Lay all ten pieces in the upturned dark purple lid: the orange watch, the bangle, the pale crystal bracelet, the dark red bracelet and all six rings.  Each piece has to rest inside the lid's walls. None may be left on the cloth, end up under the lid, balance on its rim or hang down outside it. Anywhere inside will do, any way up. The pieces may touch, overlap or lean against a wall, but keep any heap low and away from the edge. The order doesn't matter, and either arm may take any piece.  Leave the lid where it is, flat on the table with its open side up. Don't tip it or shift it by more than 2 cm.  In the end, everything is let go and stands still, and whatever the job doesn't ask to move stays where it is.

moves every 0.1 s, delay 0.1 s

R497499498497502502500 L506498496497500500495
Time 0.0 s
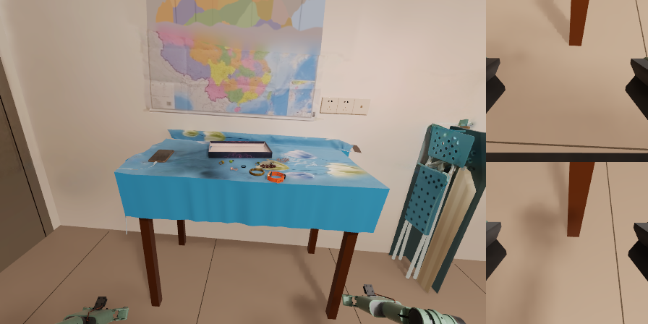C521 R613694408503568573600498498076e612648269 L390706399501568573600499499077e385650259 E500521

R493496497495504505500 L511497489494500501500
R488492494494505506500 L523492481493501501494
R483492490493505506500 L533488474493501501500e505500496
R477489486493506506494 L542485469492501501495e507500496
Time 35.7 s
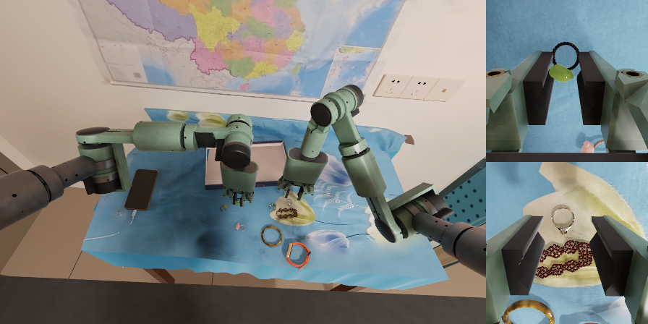C552 R545663344500600500598500481032e592624304 L502671342500600500597500474016e426592336 E500552

R498517500500499499500
R500515500
R500511500
R500507500
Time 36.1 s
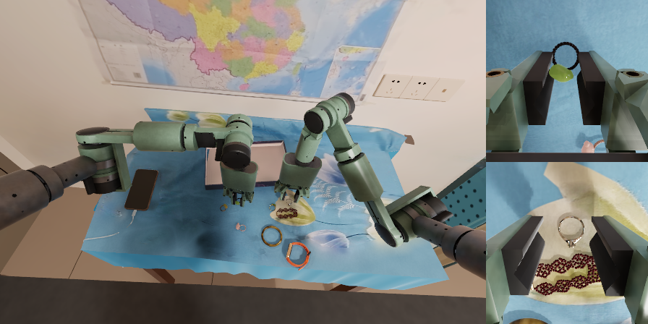C552 R544669345501600501598499482032e592625302 L502671342500600500597500474016e426592336 E500552

R500504500
R500502500500500500475
R500501500500500500475
R500500500500500500485
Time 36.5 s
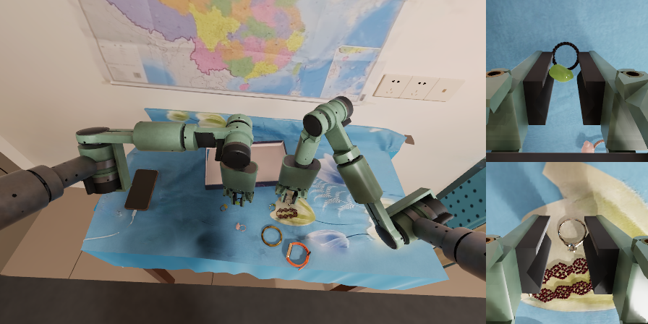C552 R544670345501600501598499482013e592626301 L502671342500600500597500474016e426592336 E500552

hold
R500500500500500500507
R500500500500500500505
R500499500500500500505
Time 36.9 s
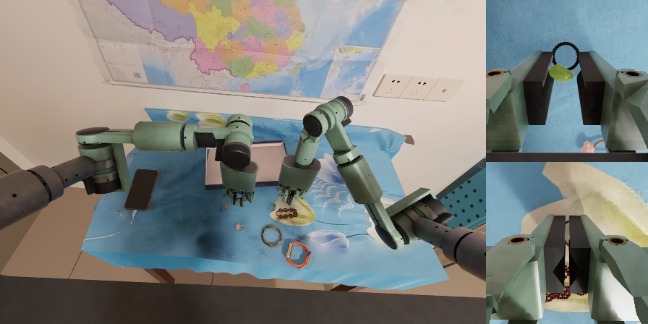C552 R544670345501600501598499482003e592626301 L502671342500600500597500474016e426592336 E500552

R500499500500500500505
R500500500500500500505
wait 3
R500500500500500500530
R500500500500500500530
R500499500500500500520
hold
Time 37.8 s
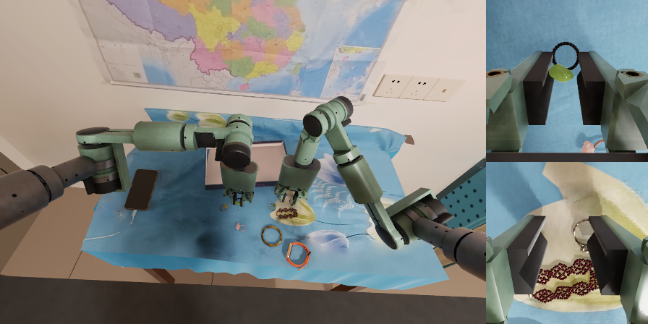C552 R544670345501600501598499482030e592626301 L502671342500600500597500474016e426592336 E500552

hold
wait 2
R500494500
R500488500
R500482500
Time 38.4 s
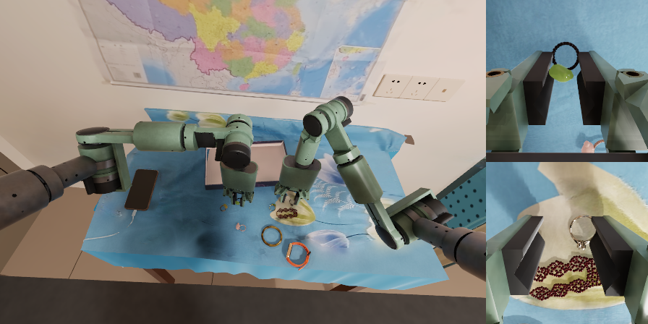C552 R544669344502600500598498482032e592626302 L502671342500600500597500474016e426592336 E500552

R499478500
R499483500
R500488500
R500494500
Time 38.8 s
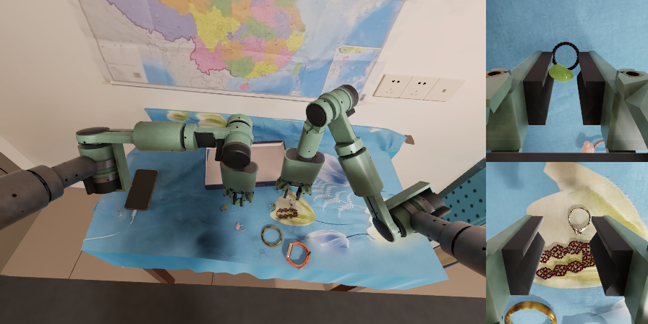C552 R544662344502600500598498482032e590623305 L502671342500600500597500474016e426592336 E500552

hold
hold
hold
R503502499500496501500
R506505498500492501500
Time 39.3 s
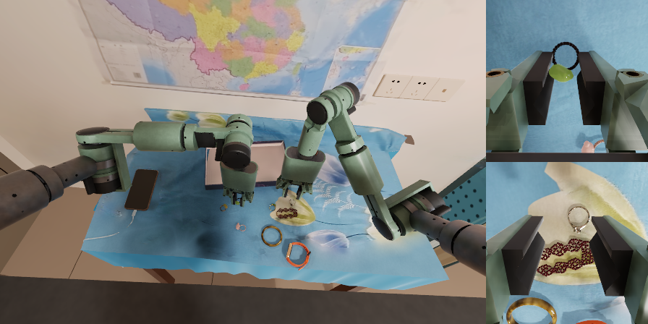C552 R544661344501600500599499483032e591623305 L502671342500600500597500474016e426592336 E500552

R506510500500492500500
R505515499500494500500
R503515499
R501516500
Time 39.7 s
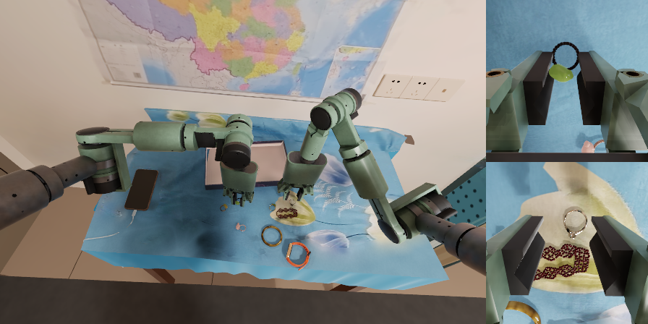C552 R545666344500600501600500493032e594625303 L502671342500600500597500474016e426592336 E500552

R501512500
R501509500
R500506500
R500504500
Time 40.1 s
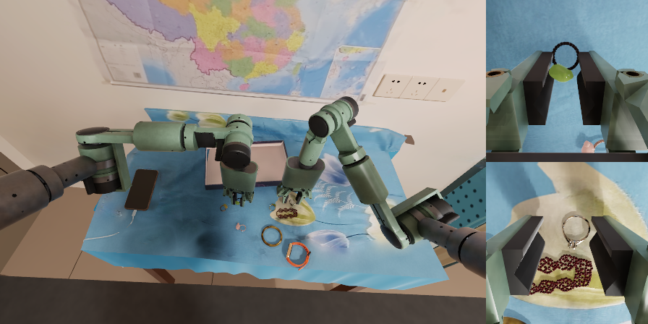C552 R545670344500600501600500493032e595626301 L502671342500600500597500474016e426592336 E500552

R500502500
hold
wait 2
R503501500
R506502500500500499500
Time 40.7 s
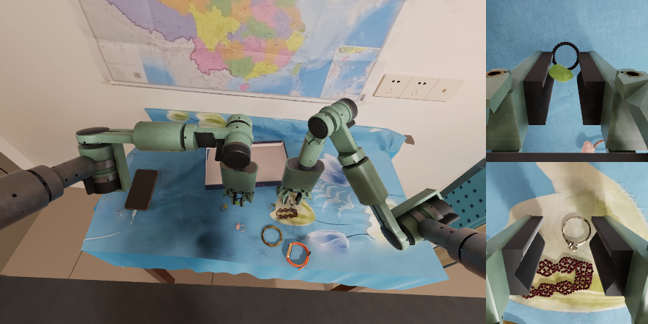C552 R546671344500600500600500493032e596627301 L502671342500600500597500474016e426592336 E500552

R504502500
R502501500
R501501501500500500492
R501500501500500500492
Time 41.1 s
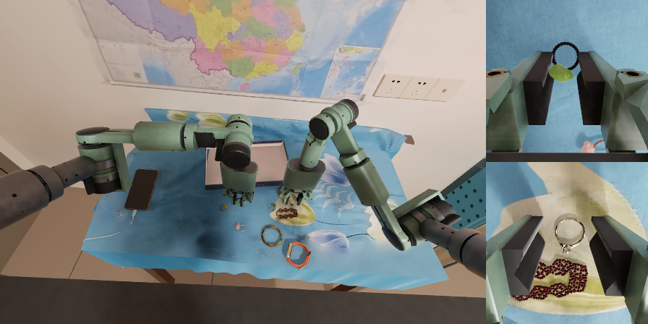C552 R546671344500600501600500494031e596627301 L502671342500600500597500474016e426592336 E500552

R501500500500500500494
R501500500
hold
hold
